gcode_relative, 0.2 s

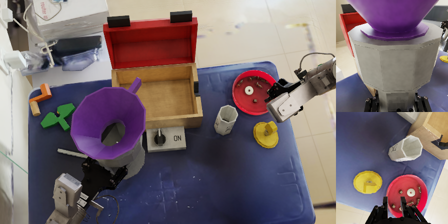R 477 -295 104, 9 38 -92, 88 40 26, 23. L 393 103 129, 75 -63 -18, -64 -77 1, 54. Camera 153 12 988, 36 -5 -93, -14 -99 0

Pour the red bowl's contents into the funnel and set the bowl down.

T1 G91 G1 X4.0 Y-10.3 Z-10.6 A0.5 B1.2 C-1.1 S24.2
T2 G91 G1 X0.0 Y0.0 Z0.0 A0.0 B0.0 C0.0 S38.3
